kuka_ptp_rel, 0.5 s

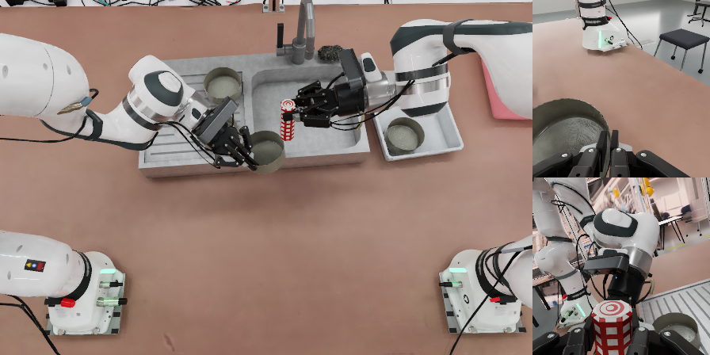R joints 32 5 5 -136 108 115 -124, 349 -11 314, -12 98 -15, 95 7 -31, 38. L joints -9 11 -31 -137 -70 123 138, 265 73 191, -48 -71 -52, -83 56 0, 9. Camera -99 33 1037, 36 1 -93, 0 -100 -1

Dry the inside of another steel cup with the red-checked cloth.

R: PTP_REL {A1 -1.99, A2 -14.16, A3 -0.01, A4 -9.18, A5 -8.58, A6 10.82, A7 17.96}
R: GRIP(0.4)
L: GRIP(0.0)
